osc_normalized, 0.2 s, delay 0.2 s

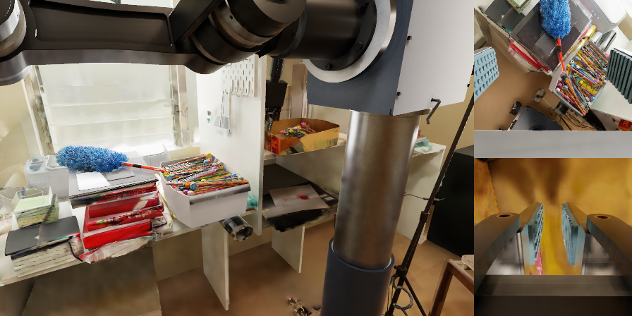R 539 -126 256, 22 -1 -97, -29 -96 -5, 17. L 297 493 616, 55 -2 -84, 50 -79 34, 84. Camera -302 599 517, 78 -54 -33, -57 -82 0

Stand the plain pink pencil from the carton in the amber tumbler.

[-0.032, 0.009, 0.005, -0.009, 0.030, -0.001, 0.61, 0.000, 0.000, 0.000, 0.000, 0.000, 0.000, -0.99]
